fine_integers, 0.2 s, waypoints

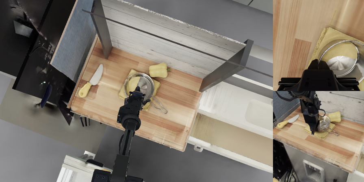R 321 49 35, 16 1 -99, 95 29 15, 4. Camera 231 23 1005, 12 4 -99, 35 -94 0
32061,4914,3452,18007,24185,1506,449

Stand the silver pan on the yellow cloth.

31952,5570,3345,18342,24260,1600,0
